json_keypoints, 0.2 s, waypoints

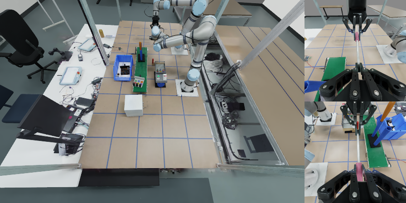R 396 -302 272, 2 47 -88, 100 -3 0, 20. L 400 -149 272, -2 -71 -70, -100 3 0, 11. Camera 461 1142 1032, -4 -49 -87, -100 0 5
{"right": {"points": [394.5, -358.0, 378.7, 376.2, -301.5, 272.5, 416.5, -302.8, 272.5]}, "left": {"points": [402.8, -64.1, 356.5, 384.8, -148.7, 272.0, 415.3, -149.8, 272.0]}}

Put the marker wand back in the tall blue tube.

{"right": {"points": [394.6, -357.9, 378.7, 366.4, -301.2, 272.5, 426.3, -303.1, 272.5]}, "left": {"points": [402.8, -64.1, 356.6, 390.0, -148.9, 272.1, 410.0, -149.6, 272.1]}}
